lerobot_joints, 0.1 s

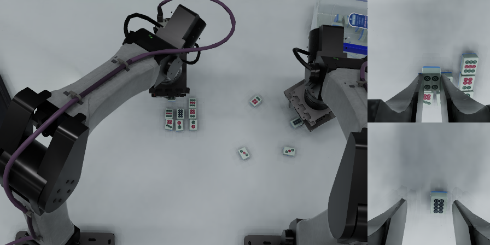R joints -5 94 55 -40 12 56, 292 -261 29, 16 -23 -96, -87 -48 -3, 45. L joints -33 109 77 -42 -7 -31, 329 23 50, 32 -5 -95, -1 -100 5, 16. Camera -10 -15 860, 32 1 -95, 2 -100 -1
{"right_j1.pos": -4.5, "right_j2.pos": 94.3, "right_j3.pos": 55.3, "right_j4.pos": -40.4, "right_j5.pos": 12.3, "right_j6.pos": 55.7, "right_grip.pos": 52, "left_j1.pos": -32.6, "left_j2.pos": 108.8, "left_j3.pos": 77.5, "left_j4.pos": -41.6, "left_j5.pos": -7.4, "left_j6.pos": -31.4, "left_grip.pos": 18}

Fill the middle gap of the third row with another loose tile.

{"right_j1.pos": -4.5, "right_j2.pos": 94.4, "right_j3.pos": 54.1, "right_j4.pos": -42.3, "right_j5.pos": 12.6, "right_j6.pos": 56.2, "right_grip.pos": 52, "left_j1.pos": -32.6, "left_j2.pos": 110.6, "left_j3.pos": 76.5, "left_j4.pos": -41.1, "left_j5.pos": -7.9, "left_j6.pos": -31.8, "left_grip.pos": 10}
